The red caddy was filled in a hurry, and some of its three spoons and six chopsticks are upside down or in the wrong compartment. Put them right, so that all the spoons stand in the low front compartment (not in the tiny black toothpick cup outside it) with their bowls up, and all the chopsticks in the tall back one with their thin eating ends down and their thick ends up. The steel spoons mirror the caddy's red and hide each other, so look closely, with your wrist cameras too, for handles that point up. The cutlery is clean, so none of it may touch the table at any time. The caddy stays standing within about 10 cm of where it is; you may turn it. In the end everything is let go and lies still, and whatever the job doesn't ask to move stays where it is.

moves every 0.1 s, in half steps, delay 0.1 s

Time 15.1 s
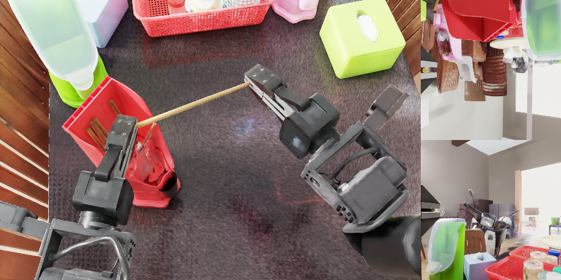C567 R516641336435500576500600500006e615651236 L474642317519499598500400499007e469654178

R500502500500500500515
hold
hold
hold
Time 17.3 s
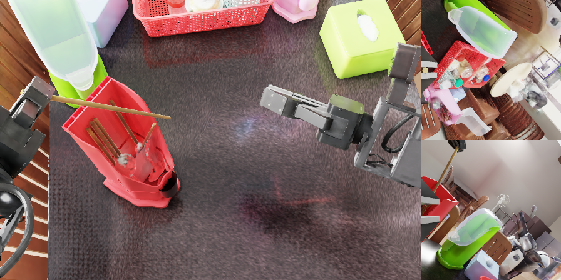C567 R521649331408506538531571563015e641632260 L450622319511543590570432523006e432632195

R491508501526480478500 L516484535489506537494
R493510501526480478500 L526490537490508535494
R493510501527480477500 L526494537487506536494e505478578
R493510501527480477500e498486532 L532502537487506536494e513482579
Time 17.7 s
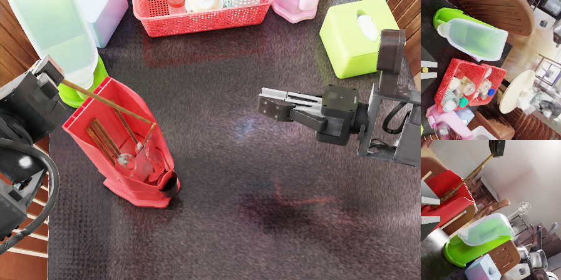C567 R519652330405517525530550581015e642627269 L454621326500555584587459527006e430626210

R491508501528480479500e494488530 L536506539488506534494
R492504503525484482500 L533516531490504530494
R495504502519486486500 L529516523493504523494
R495502502514488488500 L524518516492504518494
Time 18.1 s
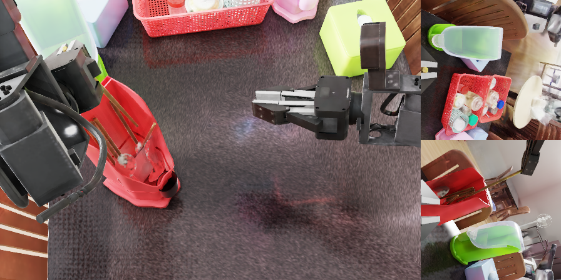C567 R518654330405526516524531592015e641624274 L460624333490560579594481527006e432623222

R497504503510492491500 L516512513495502513494
R496502500515490491500 L513510510496502509494
R496506498516488487500 L511510509498502510494
R496504500514490486500 L510508508498502510494
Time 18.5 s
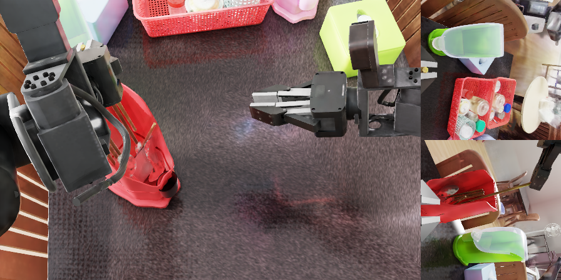C567 R517656330406533512519521596015e641623278 L463627335485561578596490526006e434622226

R495500502512492492500 L508506506498502506494
R492502499516486487500 L503502503
R492508499523482481500
R493502501521486485500
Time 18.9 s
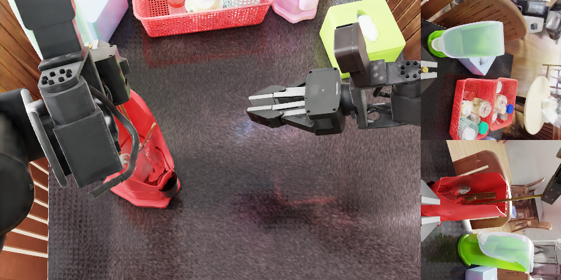C567 R517658330409540508513509599015e640621281 L464628335485562577596492525006e435622228

R494500500514490488500 Le492488499
R496500498507494494500 Le492488499
R497496501
hold
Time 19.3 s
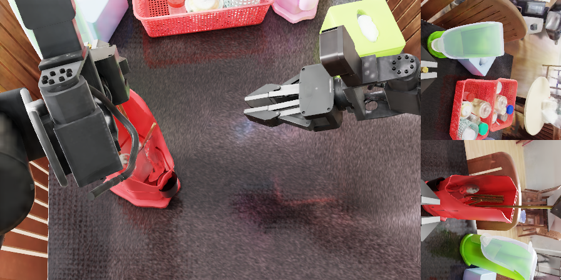C567 R516658330411546506507500600015e638620284 L463628335484562577596493525006e434621227

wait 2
L503520499500498500494
L504542500
L508566497497496501494
L506574496497494501494
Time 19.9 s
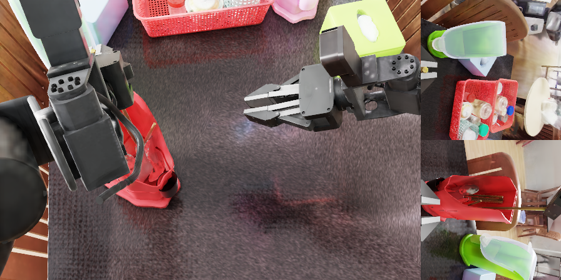C567 R516658330411545506507500600015e638620284 L463634336482561577596494528006e435624226

L509580495
L509554495
L505554493496496498494
L503564497
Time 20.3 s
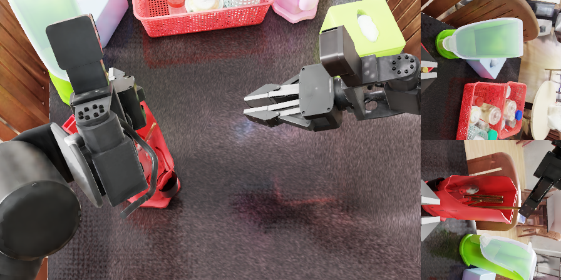C567 R516658330411545506507500600015e638620284 L464646335480561577595493530006e437629222

L509572495497498501494
L507570494e522532483
L509570495e523532481
L505560493
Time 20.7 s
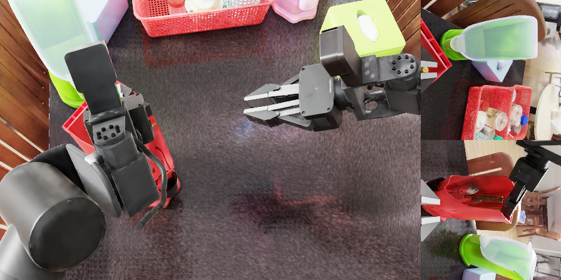C567 R516658330411545506507500600015e638620284 L466658335479561576595494530006e440634220

L502544494
L503522497498498499514
L502510496498498499512
L502502501500500500509
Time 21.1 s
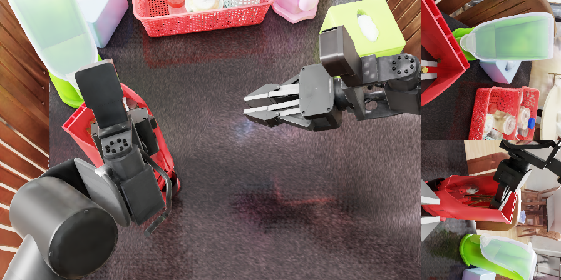C567 R516658330411545506507500600015e638620284 L466665334479562575595494531015e442636218

hold
hold
hold
hold
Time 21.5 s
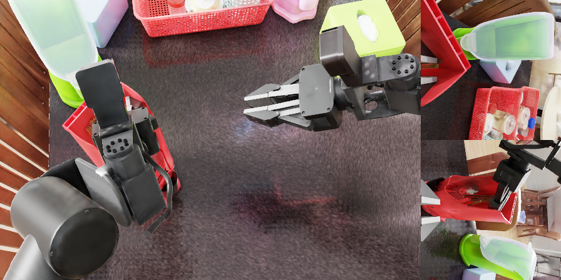C567 R516658330411545506507500600015e638620284 L466665334479562575595494531017e442636218

R493500497501506503500
R487502495500512504500
R475506483499520508500 L503488488
R465508479500528511500 L505474478
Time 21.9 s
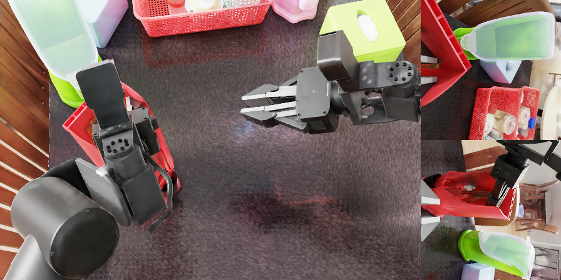C567 R513658330411543516517498599015e638623282 L467665334479562575595494531017e441636217

R462508471499526513500 L506458464501500498500
R466510473500522511500 L507450453
R472508478499520508500 L508454456503500497500
R472506480498520510500 L502466449506500492513
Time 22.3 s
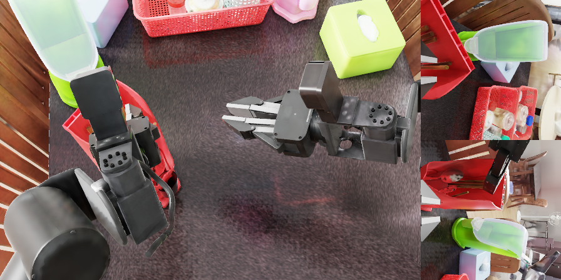C567 R507659327413536533535499594015e634631276 L469656325480562576595493531017e439636211

R470508479500522511500 L494474437506498485513
R471510477499520508500 L492480436506498485508e489508428
R471508477499520508500 L493484434507498483500e491506418
R471506481498522510500e463544454 L490490429508496480500
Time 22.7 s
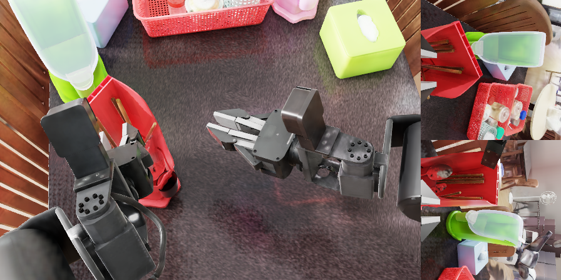C567 R501660325417530548550500587015e628640269 L468651313486560579593480531029e435635198

R471508477498520510500 L485492427508496480500
R473510480498522510500 L488494426508498480500
R473510480499522508500 L486492425508496482500
R472510480499520508500 L488494426508496482500
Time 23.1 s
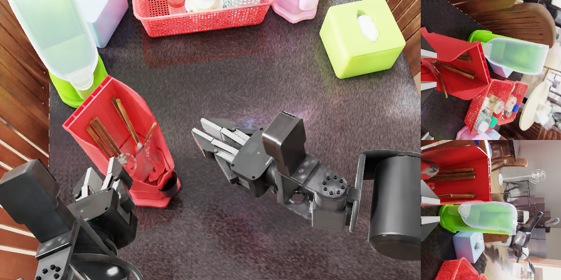C567 R496661322424524561563503577015e620647262 L465649298493556583588464532029e432631179

R480506485498512506500 L493498454505498489500
R484508487498510506500 L493502458502498490500
R486506492500514506500 L492494456505498487500
R482510486498512506500 L493498454502498490500e496452442
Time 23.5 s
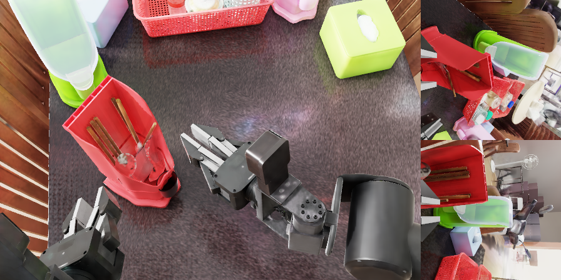C567 R492662320430520568570506571015e614651256 L464648289497552585583454531029e430622165

R486508488498510504500 L496500462501500492500e499460454
R489506491498510504500 L495498470503500493500
R492506492497506501500 L496500479502498494500
R494506493497504501500 L499500482
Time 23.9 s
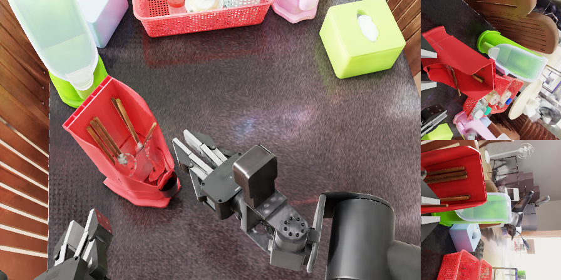C567 R490663318433519572574508567015e609653253 L463647283500550586580449530029e429614157

R495502496499506502500 L498498484502500496500
R494504493 L498498484
R494504493499504502500 L498500484500500496500
R497504497 L499498487
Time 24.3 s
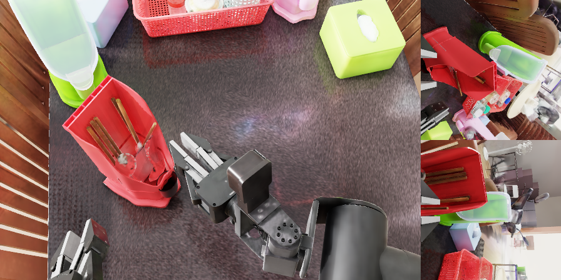C567 R489663318435518574576508565015e607654252 L462647280501550587579446530029e429610154

R495504496499504502500 L497498486502500496500
R497504497 L499498491e511500485
R498504495
hold
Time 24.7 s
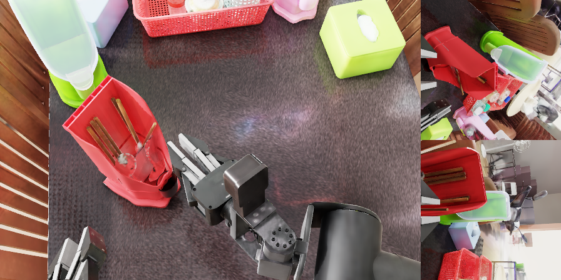C567 R488663318436517575577508563015e606654251 L462647278502549587578444530029e430607151

hold
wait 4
R492502510
R483504521
R474504531498502499500
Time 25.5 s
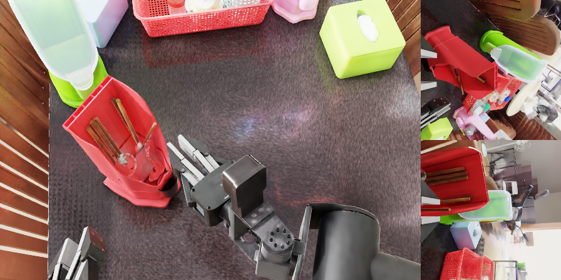C567 R487664318437518575577509563015e604654251 L462647278502549587578444529029e430608151

R474504532
R477502529e478500532
R481504525e485498535
R485500520
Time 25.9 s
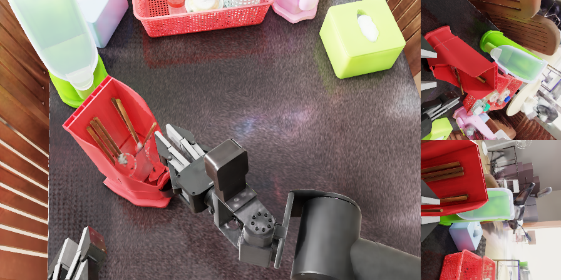C567 R483665323438519576578510562015e599655254 L462647278502549587578444529029e430608151

R491500511
R492500510
R489500511
R488500512e495496528
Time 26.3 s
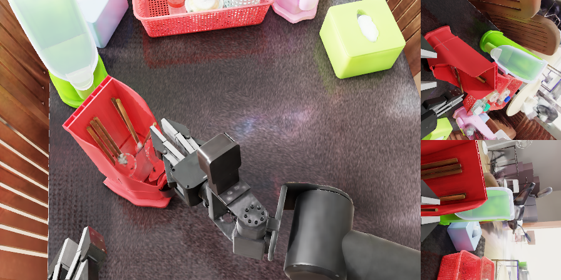C567 R481666326438519576578509562015e598655258 L462647278502549587578444529029e430608151

R490500513e496494531
R492500514
R494500508
R498498504500500500485
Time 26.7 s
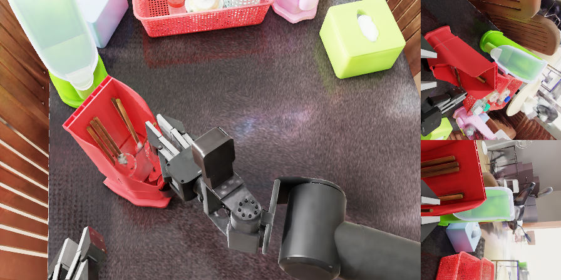C567 R479667328438519576578509562015e596654261 L462647278502549587578444529029e430608151

R497498501500500500485
R497498501500500500493
hold
hold
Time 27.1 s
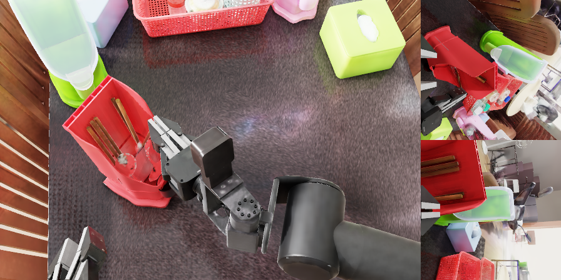C567 R479666328438519576578509562004e596654261 L462647278502549587578444529029e430608151

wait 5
R497490501499500497496
R494480504497500497496
R498450504497500497496
R503428503
R502436505500500500496
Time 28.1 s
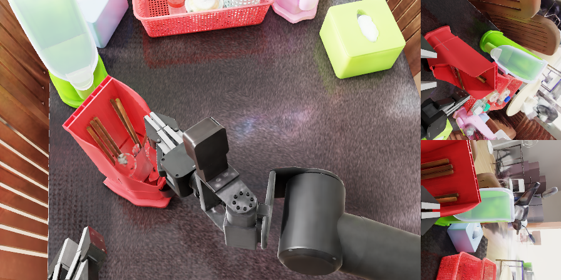C567 R478659327438523575578508562004e595654264 L462647278502549587578444529029e430608151

R510444502e506492526
R514434497e508490527
R515422495
R510448498
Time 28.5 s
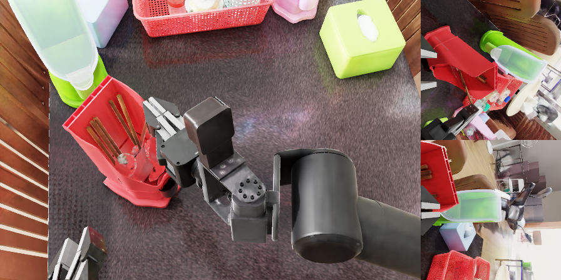C567 R480647326438524575578508562004e595652268 L462647278502549587578444529029e430608151

R516450502501500503496
R523442501498500504496
R526428504500502506496
R536440513493502512496
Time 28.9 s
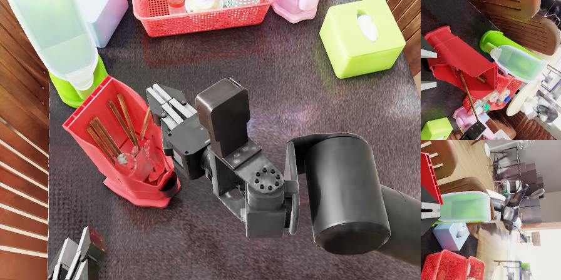C567 R483636326438524574578511562004e596652269 L462647278502549587578444529029e430608151

R547446524485500520496
R547462524487502516496
R551470528486504518496
R556470527482502523496e543496490
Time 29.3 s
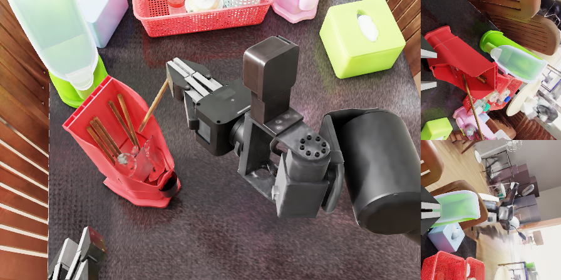C567 R490627329434523572575526560004e599652269 L462647278502549587578444529029e430608151

R550478525489502517496e539494495
R552478526488502519496 L501498503502498496500
R558476526479502524496 L500498504504498491500
R548484526487504516496 L500498504504500491500
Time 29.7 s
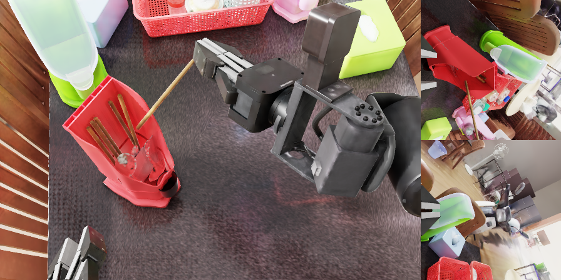C567 R501621334430521569568548555004e606651265 L463646279503547588576442529029e431609150

R545488523486502518496 L498500510507498483500
R552490521479500526496 L498496516511496472500
R558500526478504528496 L498496516513494469500e529538488
R550514521478504528496 L495496517515494469500e532542490
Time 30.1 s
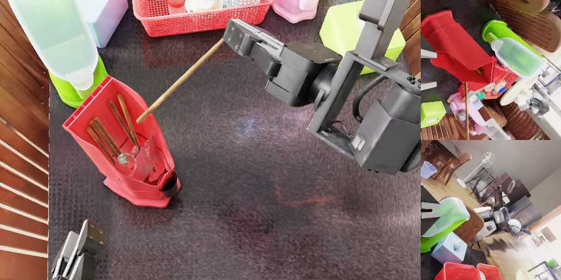C567 R509618337427518566560563549004e610651261 L463645281508541591566430526029e433612149

R540528512475502529496 L497496518514494467500
R535536510475502529496 L497496518514494467500
R530542506473502528496 L497494518516494468500
R527542503473502528496e518496456 L497496518514496467500
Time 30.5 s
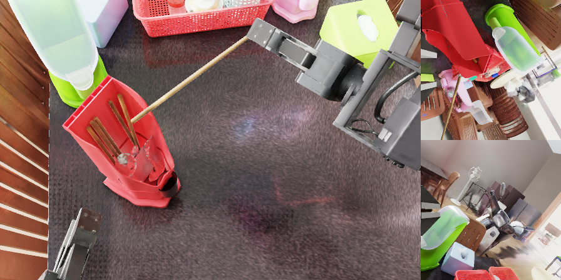C567 R516623339423512563542584535004e613652250 L463644285514526595544412518029e440620148

R522544500475502529496e521492459 L497496518514496467500
R517550496476500527496 L499496519515494469500
R511554489473500528496 L504498521513496469500
R511554489473502528496 L507496525514496467500
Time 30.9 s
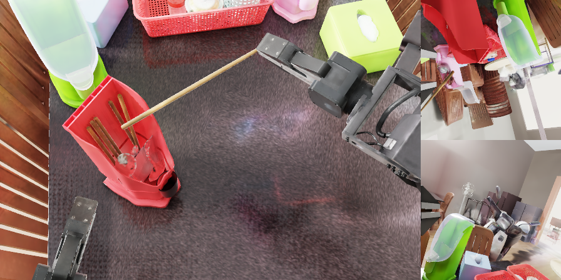C567 R519631338421505561521596518004e616651242 L463642289516513598521403509029e445628150

R506546490480502522496e519490475 L517496531511496474500e540554523
R504536491485502515496e529488493 L528500531507498483500e539552527
R497530486487498510496 L527498529507498488500
R498524490490498509496 L521500524504500491500
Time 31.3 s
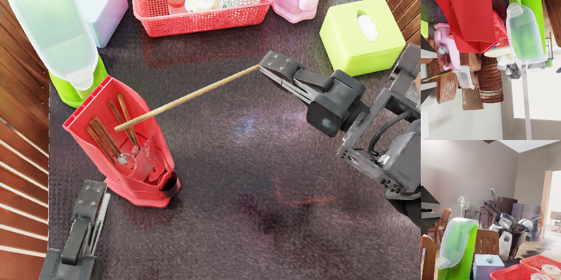C567 R520637336421502561507600506004e617650237 L467642294515504599507400503029e452636154

R502516494492500508496 L515500517503500493500
R502514496495500507496e520492504 L510500513
R500512496496500505496e524490510 L511502511502500496500
R499514493 L509502510502498496500
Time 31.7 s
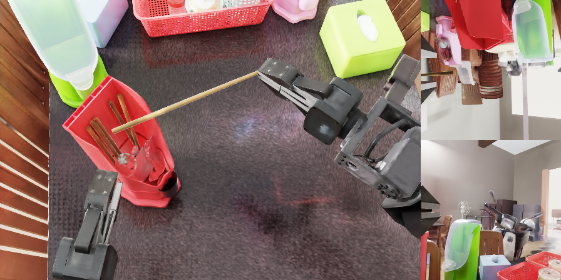C567 R520640336421500561502600502004e618650236 L470641297515502599503400501029e454640157

R499510493497500503496 L509502510502498496500
R502510496 L511502511
R502510496497500503496e512494503 L509500510502500496500
R501508498e513494505 L506500507
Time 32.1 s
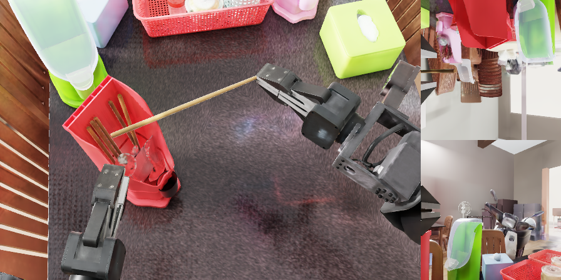C567 R520641335421499561500600501004e620649237 L472641299514500599501400500029e456642158

R501508498 L501502503
R501504498
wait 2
L501500520500502500500
L500500537500504500500
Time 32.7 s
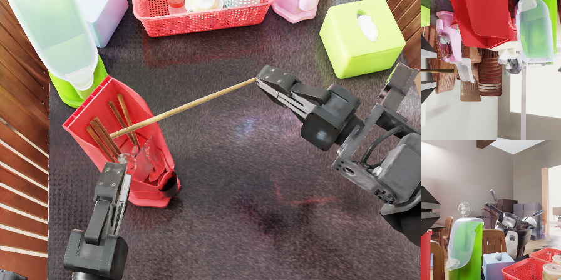C567 R519641335421500561500600500004e621649237 L472642301515500599500400500029e456643161

L502498548500506500500
L502498546
L503496540
L504498532500504500500
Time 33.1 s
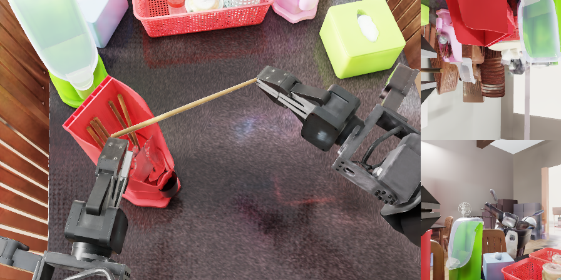C567 R520642335421500561500600500004e621648237 L472642309517500599500400500029e455646169

L505498526
L501498520
L505500515
L505502515
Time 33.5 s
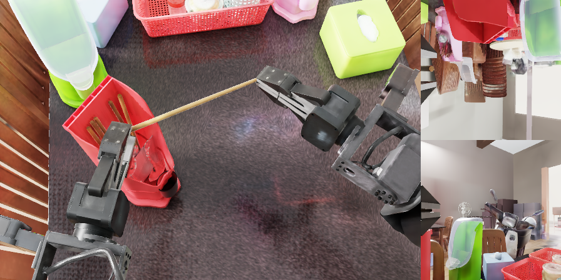C567 R520642335421500561500600500004e621648237 L473641314519500598500400500029e455648174

L505500515
L503500514
L504500512
L502502510
